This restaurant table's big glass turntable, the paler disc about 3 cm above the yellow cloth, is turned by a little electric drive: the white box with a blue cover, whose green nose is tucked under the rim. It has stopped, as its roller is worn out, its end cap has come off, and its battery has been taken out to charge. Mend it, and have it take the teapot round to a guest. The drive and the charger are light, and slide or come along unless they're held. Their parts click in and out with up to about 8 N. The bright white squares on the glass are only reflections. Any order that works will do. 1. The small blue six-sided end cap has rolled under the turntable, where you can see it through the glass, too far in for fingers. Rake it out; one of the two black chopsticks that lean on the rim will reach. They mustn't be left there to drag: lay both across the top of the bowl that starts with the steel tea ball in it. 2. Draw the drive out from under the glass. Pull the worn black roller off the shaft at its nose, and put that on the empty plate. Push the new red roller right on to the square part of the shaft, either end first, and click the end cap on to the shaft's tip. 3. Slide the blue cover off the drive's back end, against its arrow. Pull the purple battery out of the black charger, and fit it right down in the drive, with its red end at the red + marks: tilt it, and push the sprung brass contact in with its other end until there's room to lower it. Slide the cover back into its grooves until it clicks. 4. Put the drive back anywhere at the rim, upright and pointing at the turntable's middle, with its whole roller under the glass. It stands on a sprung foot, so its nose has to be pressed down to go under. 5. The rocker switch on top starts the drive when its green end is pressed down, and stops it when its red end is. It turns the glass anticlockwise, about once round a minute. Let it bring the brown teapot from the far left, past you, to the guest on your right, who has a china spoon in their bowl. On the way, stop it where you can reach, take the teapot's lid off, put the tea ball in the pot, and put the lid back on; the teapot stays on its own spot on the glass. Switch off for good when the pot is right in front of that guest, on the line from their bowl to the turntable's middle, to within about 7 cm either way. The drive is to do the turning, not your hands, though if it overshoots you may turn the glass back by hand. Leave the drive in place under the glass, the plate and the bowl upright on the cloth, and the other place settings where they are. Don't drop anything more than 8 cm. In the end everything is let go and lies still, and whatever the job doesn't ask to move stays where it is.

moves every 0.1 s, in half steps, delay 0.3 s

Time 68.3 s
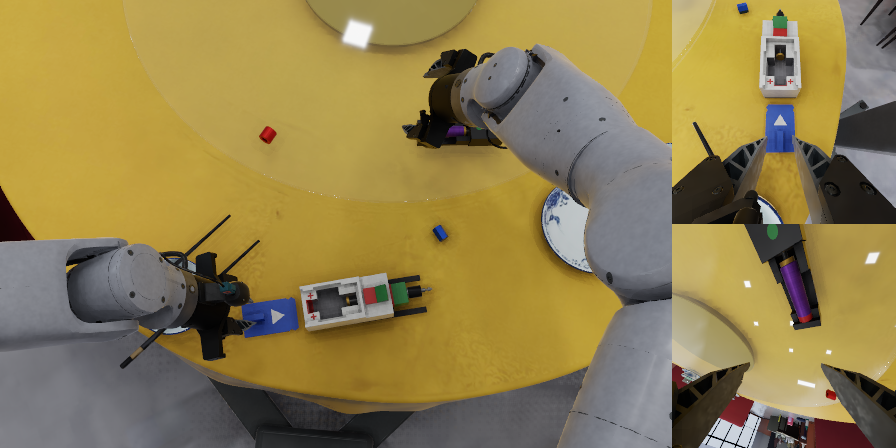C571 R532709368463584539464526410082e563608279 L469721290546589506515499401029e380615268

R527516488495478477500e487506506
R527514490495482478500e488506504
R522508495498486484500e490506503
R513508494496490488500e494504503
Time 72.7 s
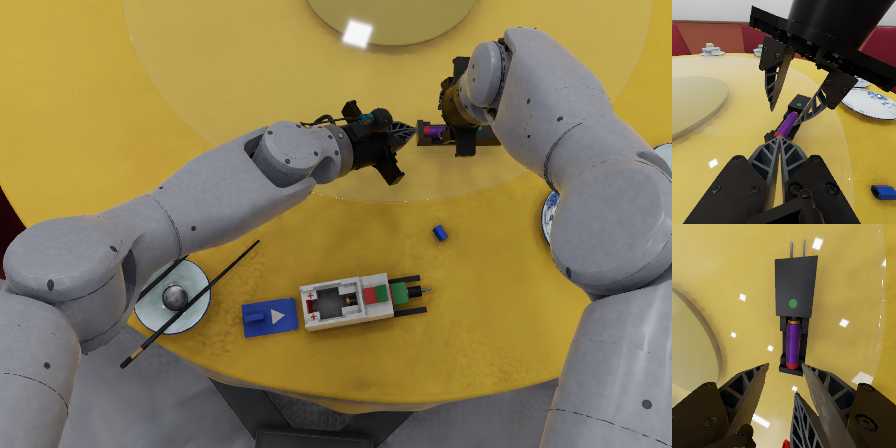C571 R542715364483595525501526403033e558611281 L533715361576547544550500414000e434646284

L509502507
L507500505
L504502501
L502506502
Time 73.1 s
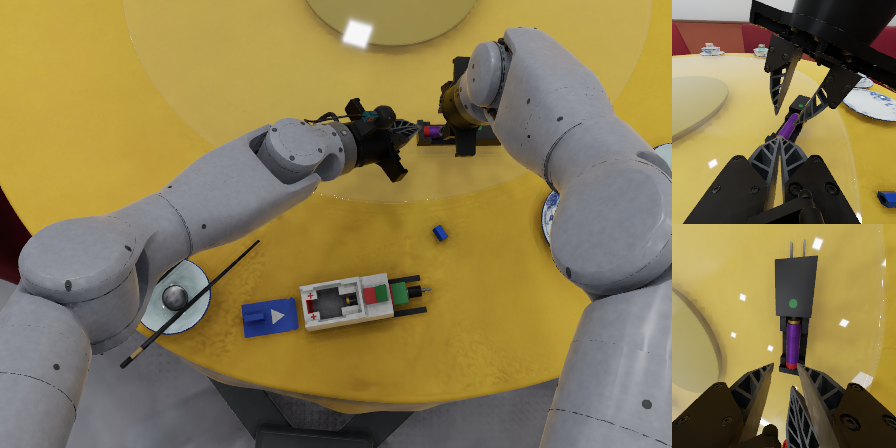C571 R542715364483595525501526403026e558611281 L534716362576547544550499414000e437647284

L502508500
L502508500
L502508500
L500506500
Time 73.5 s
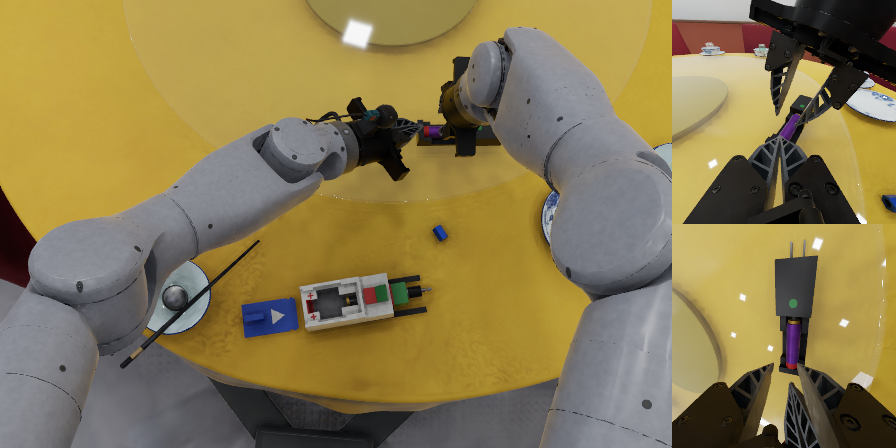C571 R542715364483595525501526403026e558611281 L535716363576547544550499414000e440647283

L500506498
L500506498
L502508498
L502508498
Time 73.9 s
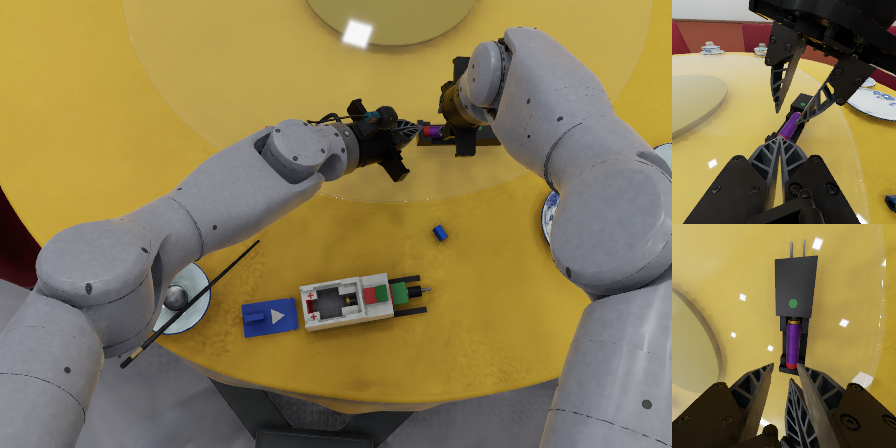C571 R542715364483595525501526403026e558611281 L535717363576547544551499414000e441647283

L502510498
L500510498
L500508498
L497508496
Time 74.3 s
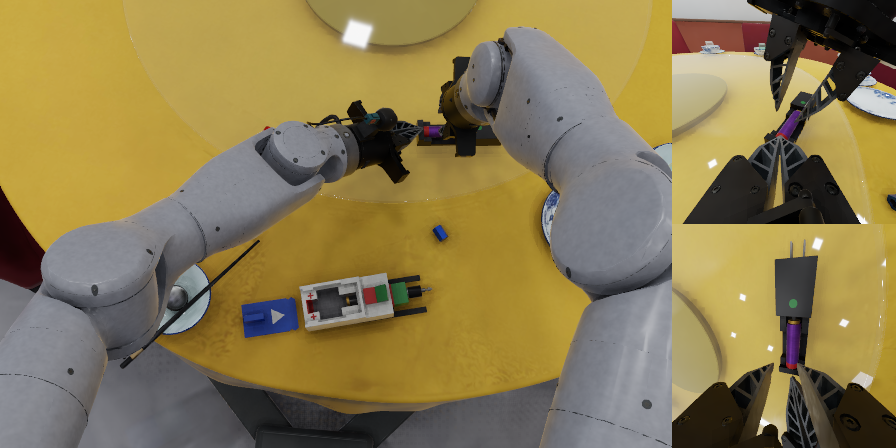C571 R542715364483595525501526403026e558611281 L535719363576547544551499414000e442648283

L497508496
L495508497
L495508497
L497508496
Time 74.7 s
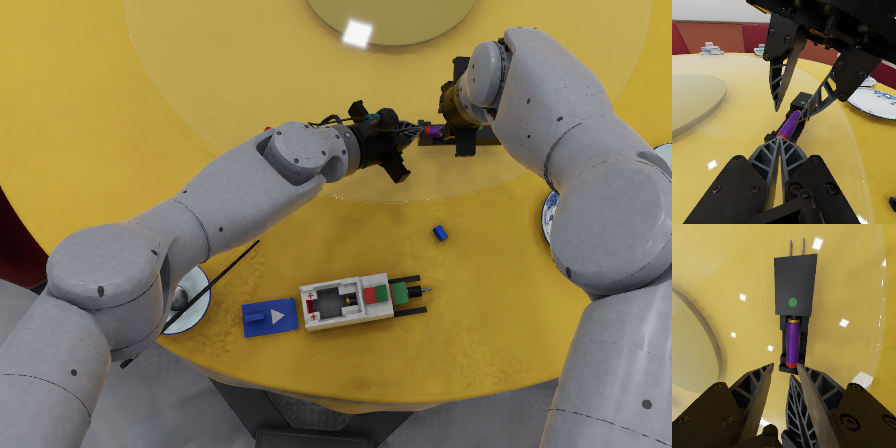C571 R542715364483595525501526403026e558611281 L535719363577546544550499414000e443648282

L497508496
L498508498
L498508498
L495508497
L495508497
L495508497
L495508497
L495508497
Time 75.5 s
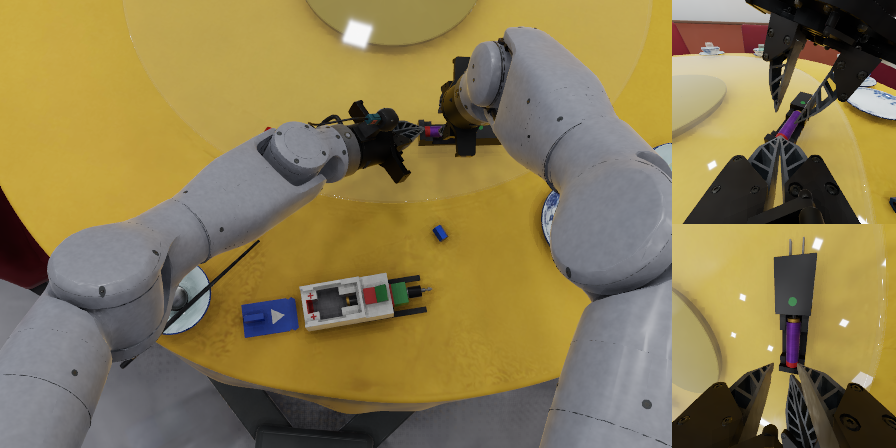C571 R542715364483595525501526403026e558611281 L535719363577546544550499414000e443648282

R504518499e496514501 L495508497
R508548499502500498500e488540502 L498508498
R510562497e486550500 L498508498
R501540494e490532499 L496508499
R500512498 L495508497
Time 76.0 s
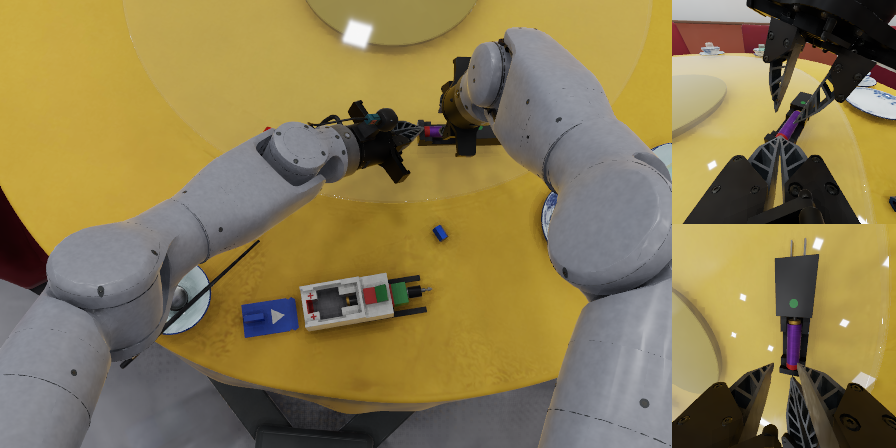C571 R543717364483595526501526403026e558612282 L535719363577546544550499414000e443648282

L495508497
L495508497
L495508497
L495508497
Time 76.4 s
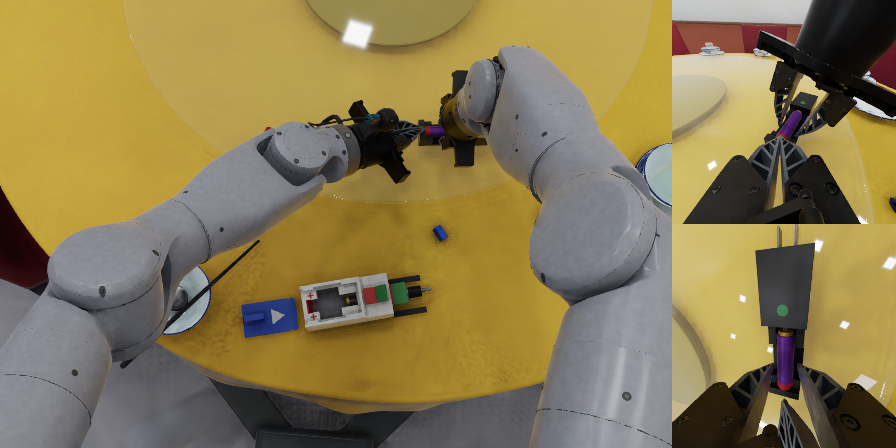C571 R543723363484595526501526403026e556618282 L535719363577546544550499414000e443648282

L496508499
L498508498
L498508498
L495508497
L495508497
L495508497
L495508497
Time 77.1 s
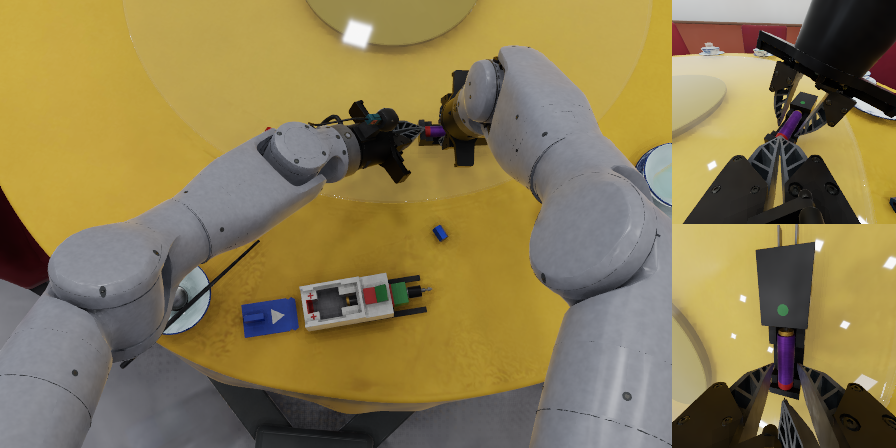C571 R543723364484595526501526404026e556618282 L536719363577546544550499414000e443648282

L495508497
R500500500500500500482 L496508499
R500500500500500500482 L498506498
R500500500500500500490 L498506498
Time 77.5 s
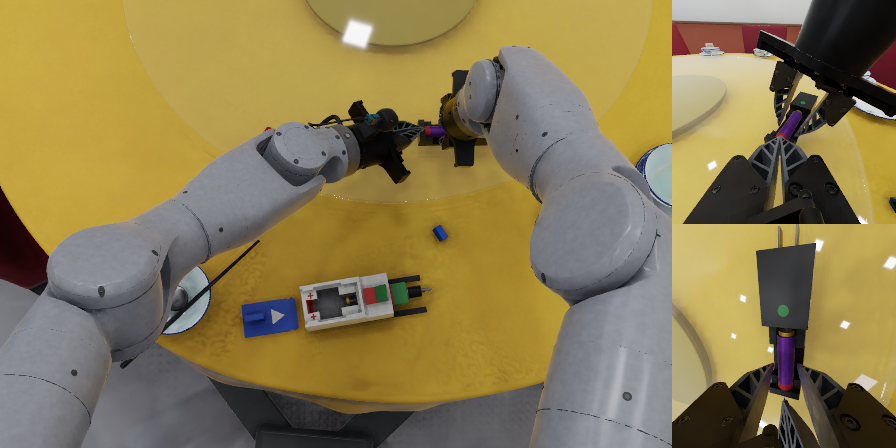C571 R543723364484595526501526404026e557618282 L535719363577546545550499414000e443648282

R498500500500500500491 L496506499
R498500500500500500491 L496506499
R500498500501500506490 L496506499
R502496502502500512490 L498506498
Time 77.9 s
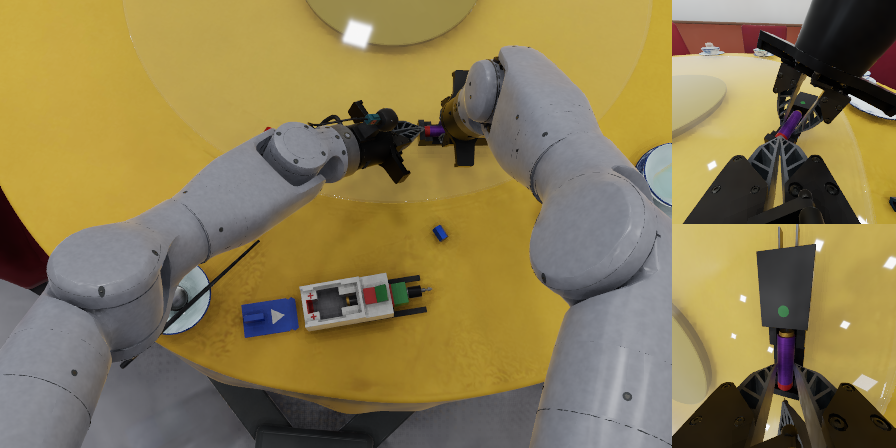C571 R544723364484595526501526404017e557618282 L535719363577546544550499414000e443648282

R502496502502500516490 L498506498
R502496502502500516490 L498506498
R502496500502502516490 L498508498
R502494500504502516490 L498506498
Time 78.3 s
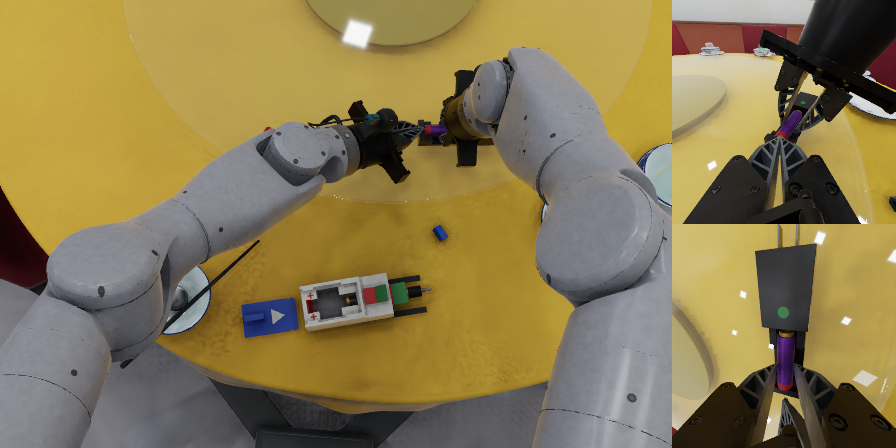C571 R544723364479594526500527404017e558618281 L535719363577546544550499414000e443648282

R502496500503502510490 L496506499
L495506497
L496508499
L498508498
